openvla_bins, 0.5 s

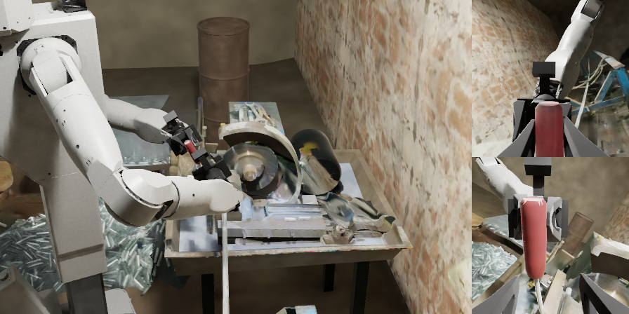R -98 14 1814, -35 -49 80, 85 -52 5, 54. L -148 -36 1834, 24 22 -95, -85 52 -9, 24. Camera 1260, 0 -87 -50

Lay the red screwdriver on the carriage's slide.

127 128 129 127 127 129 155 128 130 125 128 127 128 35
